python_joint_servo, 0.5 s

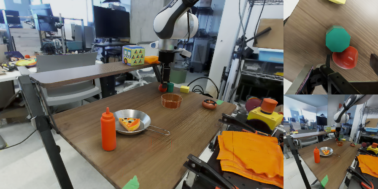R joints -20 53 2 -80 -2 132 -57, 681 -226 40, -3 1 -100, -64 77 3, 69. Camera 262 423 293, 61 -70 -38, -74 -67 6
arm.servo_j([-0.347, 0.919, 0.031, -1.397, -0.040, 2.300, -1.002])
arm.gripper.move(0.069)

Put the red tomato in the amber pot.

arm.servo_j([-0.348, 0.962, 0.031, -1.380, -0.039, 2.359, -1.003])
arm.gripper.move(0.025)
